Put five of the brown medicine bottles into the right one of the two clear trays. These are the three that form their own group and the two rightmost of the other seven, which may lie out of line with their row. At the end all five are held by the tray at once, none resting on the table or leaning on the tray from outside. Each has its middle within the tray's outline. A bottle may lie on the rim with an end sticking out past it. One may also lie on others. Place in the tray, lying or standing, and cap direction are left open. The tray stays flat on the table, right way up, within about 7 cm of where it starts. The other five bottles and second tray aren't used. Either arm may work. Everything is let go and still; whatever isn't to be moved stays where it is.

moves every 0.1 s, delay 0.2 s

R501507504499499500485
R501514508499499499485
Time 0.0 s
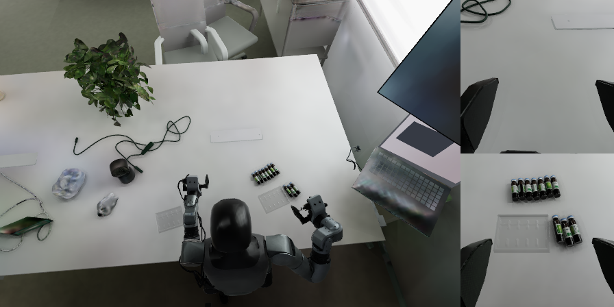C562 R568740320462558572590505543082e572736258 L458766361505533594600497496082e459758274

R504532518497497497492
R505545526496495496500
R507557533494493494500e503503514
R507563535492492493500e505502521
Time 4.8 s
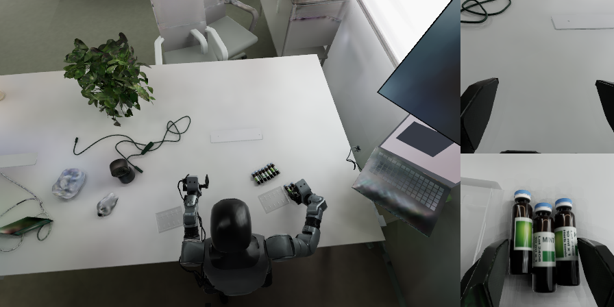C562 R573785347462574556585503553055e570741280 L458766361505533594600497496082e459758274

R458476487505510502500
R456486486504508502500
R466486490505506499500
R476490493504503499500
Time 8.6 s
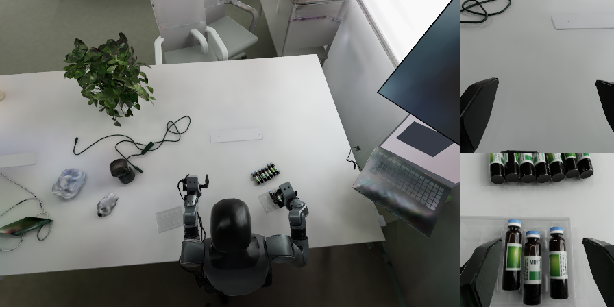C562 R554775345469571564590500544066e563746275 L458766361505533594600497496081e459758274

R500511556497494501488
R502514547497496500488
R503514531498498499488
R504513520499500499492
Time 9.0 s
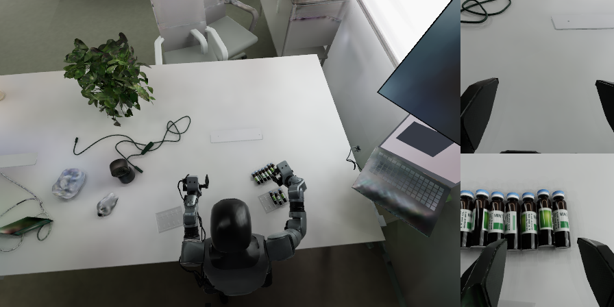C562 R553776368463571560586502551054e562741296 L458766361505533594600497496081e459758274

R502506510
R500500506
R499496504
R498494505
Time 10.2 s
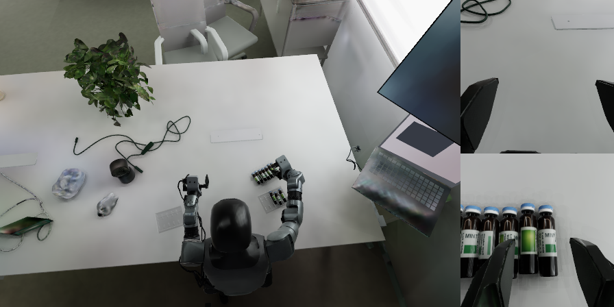C562 R553779375463572559586502552044e559736305 L458766361505533594600497496081e459758274

R501509505
R502514504
R502517500
R503515499
R502515498
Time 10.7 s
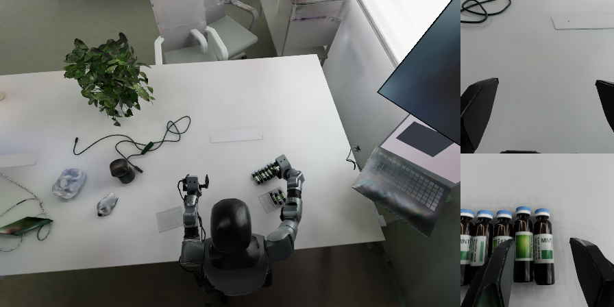C562 R553781377463571560586502552044e558734307 L458766361505533594600497496081e459758274

R503515495497500500500
R503514493496501499500
R502513491495501499500
R503513491495501499500
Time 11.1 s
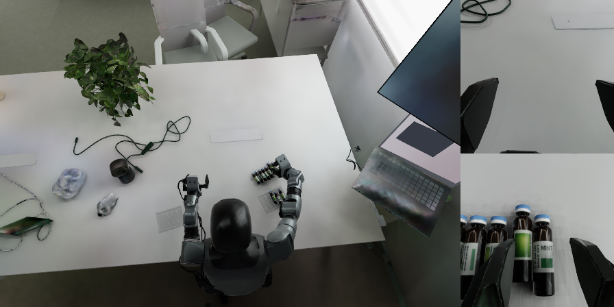C562 R553782379461569562585500553044e557732310 L458766361505533594600497496081e459758274

R502513491495501499500
R503513491495501499500
R503511492496501499500
R503512492496501499500
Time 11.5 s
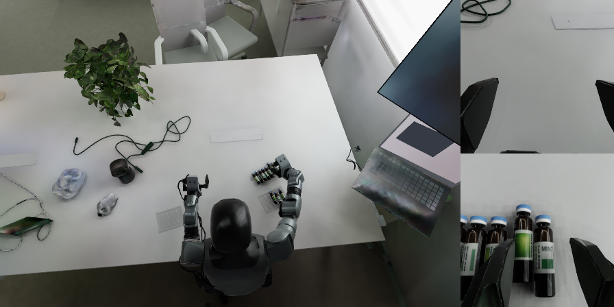C562 R553782379461568562585500553044e556732310 L458766361505533594600497496081e459758274

R503510493496501499500
R503510493496502499500
R503510493496502499500
R503510493496502500500
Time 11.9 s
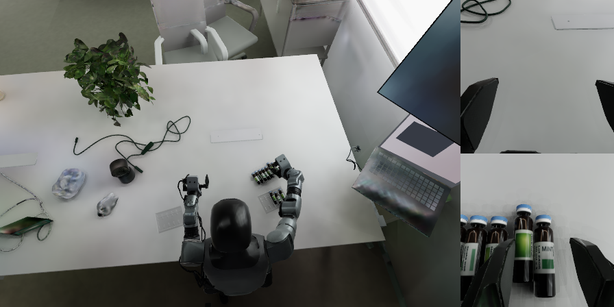C562 R553782379461569562584500553044e556732310 L458766361505533594600497496081e459758274

R503510493496501500500
R503510493496501500500
R503510493497501499500
R503509493497501499500
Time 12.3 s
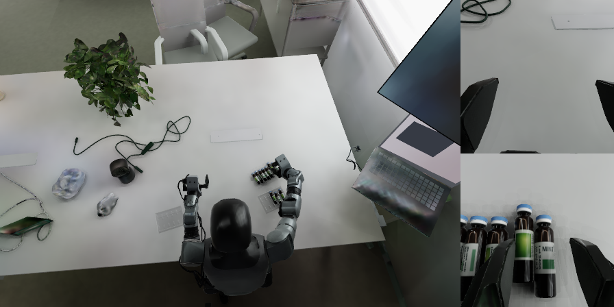C562 R553782379461569561585501553044e556732310 L458766361505533594600497496081e459758274

R503510493496502499500
R503510493496502499500
R504510493496502499500
R504510493496501499500
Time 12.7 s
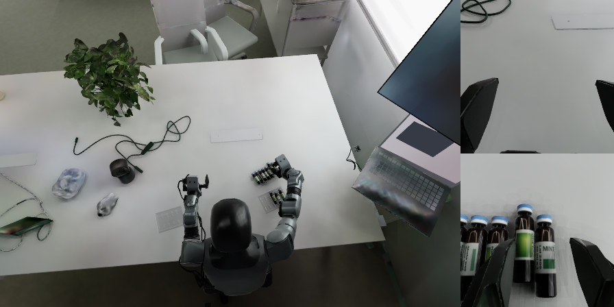C562 R553782379461569561585501553044e556732310 L458766361505533594600497496081e459758274

R503510493496501499500
R503509493497501499500
R504509493497501499500
R503509493497502499500
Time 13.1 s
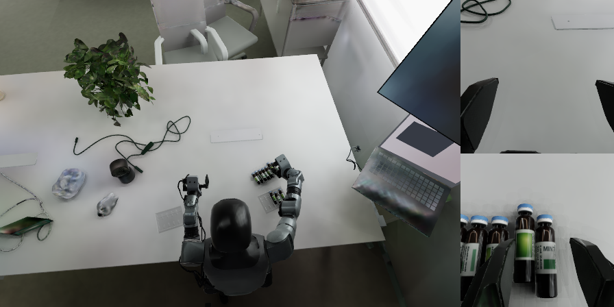C562 R553782379461569561585501553044e556732310 L458766361505533594600497496081e459758274

R500503498
R498497502
R498497502
R498497502
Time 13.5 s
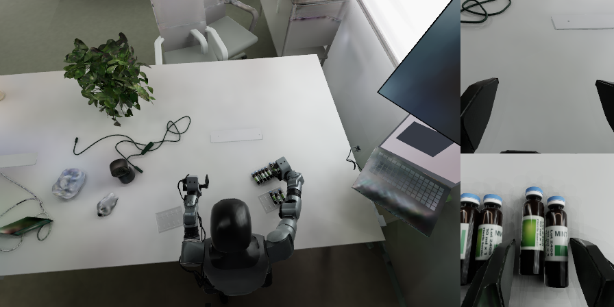C562 R555786376464573559586501551044e557733309 L458766361505533594600497496081e459758274

R498497502501500501494
R499497502501499501494
R499498502501500501488
R500498501500500500488
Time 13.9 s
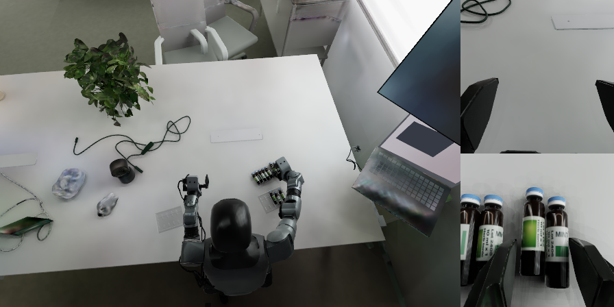C562 R555786376464573559586501551040e556733309 L458766361505533594600497496081e459758274

R500498502501500500488
R500498501501500500494
R500499501501500500494
R500498501500500500494
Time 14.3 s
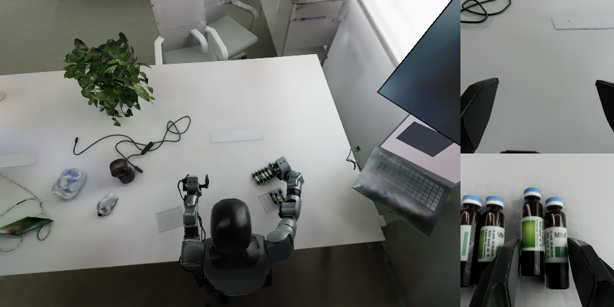C562 R554786376463572558586502552037e556733309 L458766361505533594600497496081e459758274

R500499501500500500504
hold
hold
hold
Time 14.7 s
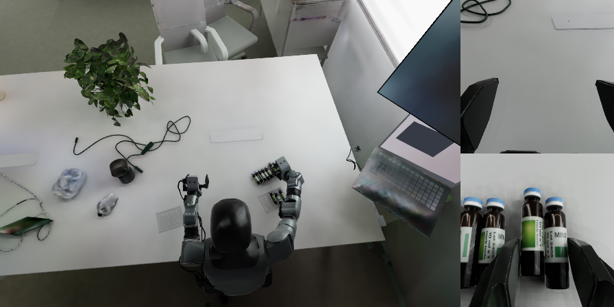C562 R554786376463572559586502552037e556733309 L458766361505533594600497496081e459758274

hold
R501490500
R500480500
R493473483500501500500
R487470466500503501500
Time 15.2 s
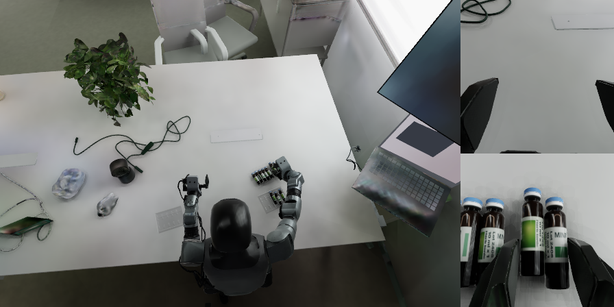C562 R555784376464572559586501552037e557734307 L458766361505533594600497496081e459758274

R478475446501504501500
R473478440503505501500
R475486434503506501500
R477488435504507501500
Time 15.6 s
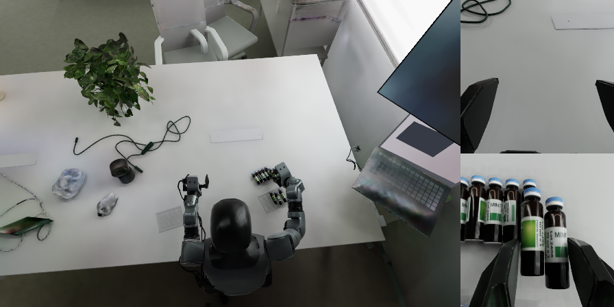C562 R551779362466574558587502549037e562743293 L458766361505533594600497496081e459758274

R483492444503506500500
R487494453503504499500
R494498469502503497500
R495501477
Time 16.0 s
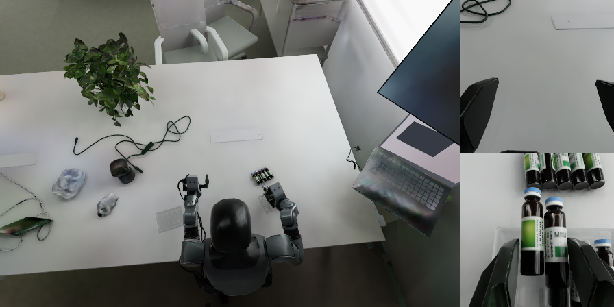C562 R543777339467572561590504544037e559749272 L458766361505533594600497496081e459758274

R499501488
R501502493
R502502497
R503503497
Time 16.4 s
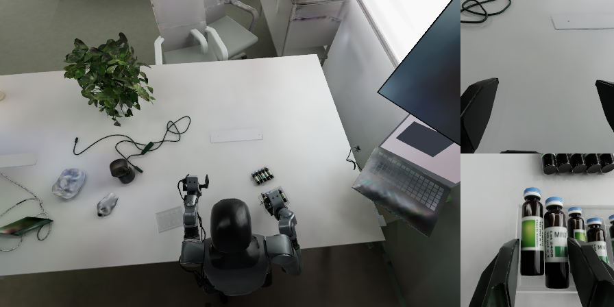C562 R541776332468571563590502543037e558749264 L458766361505533594600497496081e459758274

R503503497
R503503496
R502502497
R501501498
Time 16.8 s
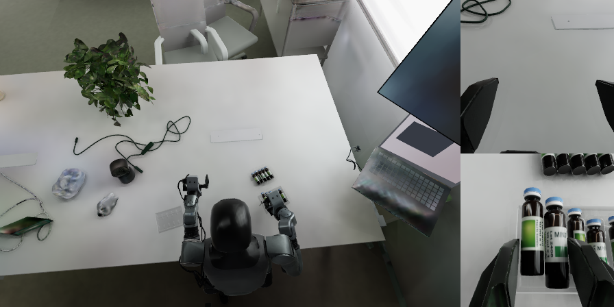C562 R541776332469571563590502543037e557749264 L458766361505533594600497496081e459758274

hold
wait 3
R500506500
R500512500
R499515500
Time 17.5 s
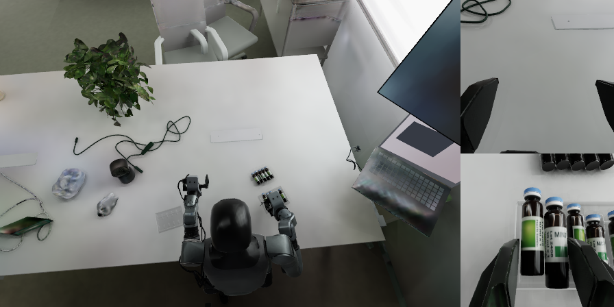C562 R541777331470572563591501542037e557749263 L458766361505533594600497496081e459758274

R499514500500501500500
R499508501500500500514
R500504501500500500509
R500502500500500500505
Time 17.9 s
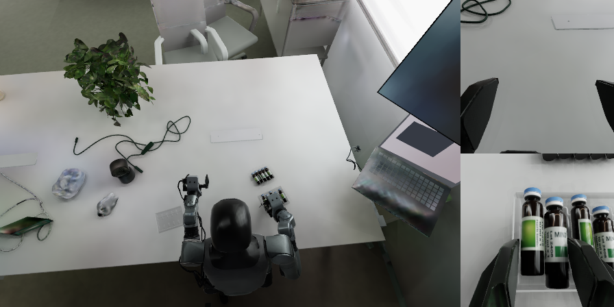C562 R541781331470572563591502541039e556750261 L458766361505533594600497496081e459758274

hold
hold
hold
hold
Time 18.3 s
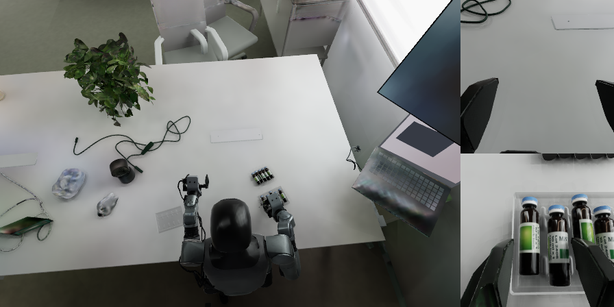C562 R541782331470572563591501541046e555750261 L458766361505533594600497496081e459758274

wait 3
R501490498
R501481497
R506471488506500502536
R509467479510500505536
R508472479510500505523
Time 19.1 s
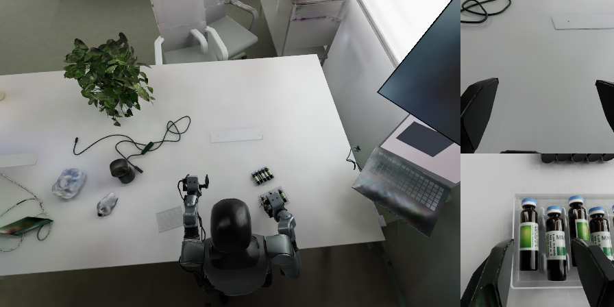C562 R542778330471572564591501541053e556749260 L458766361505533594600497496081e459758274

R504474489510499503505
R501484497506499502500
R500492499504499501500
R498497500
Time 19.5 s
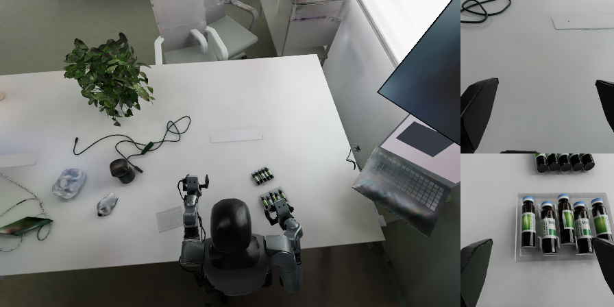C562 R545770324469564570592501540081e555746250 L458766361505533594600497496081e459758274

R498498500
hold
hold
hold
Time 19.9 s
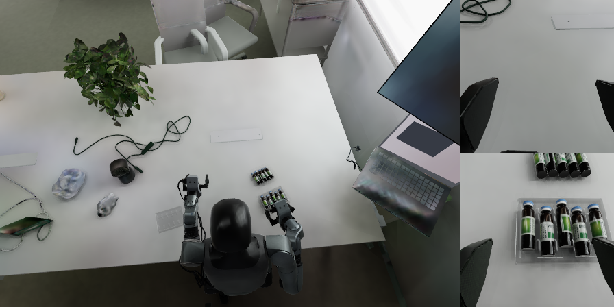C562 R545769324468562571591500541081e554745249 L458766361505533594600497496081e459758274

hold
hold
hold
hold
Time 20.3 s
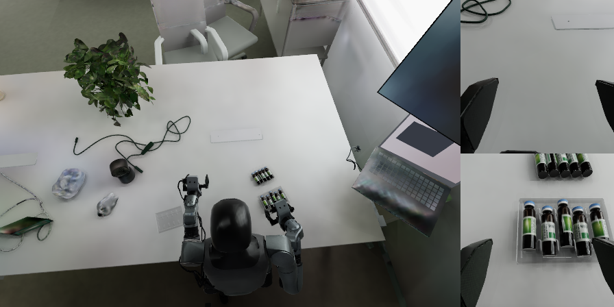C562 R545769324468562571591501541081e554745249 L458766361505533594600497496081e459758274

hold
hold
hold
hold
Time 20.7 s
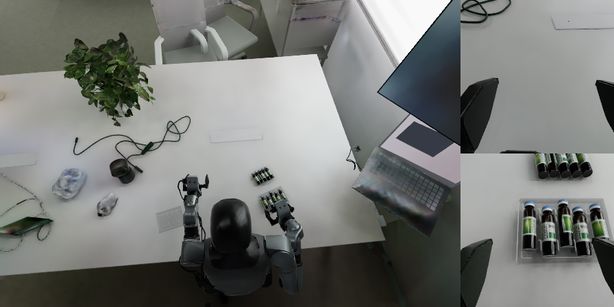C562 R545769324468562571591501541081e554745249 L458766361505533594600497496081e459758274

hold
hold
hold
hold
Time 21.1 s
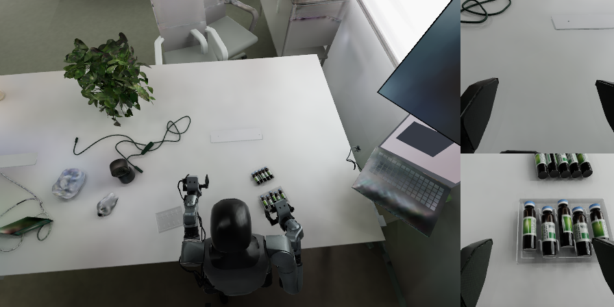C562 R545769324468562571591501541081e554745249 L458766361505533594600497496081e459758274

done
